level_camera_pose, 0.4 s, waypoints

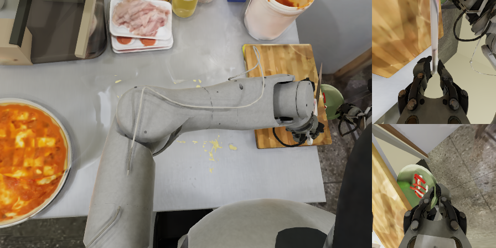R 647 846 302, 0 83 56, 85 30 -43, 3. L 452 726 178, 65 75 -12, 73 -66 -16, 12. Camera 831, 13 96 26, 99 -13 0
R662711326500583556585530457003 L613682295565575488573434484012

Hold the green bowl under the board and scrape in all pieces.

R664711326499583556585530456000 L613681295565575488573434483000
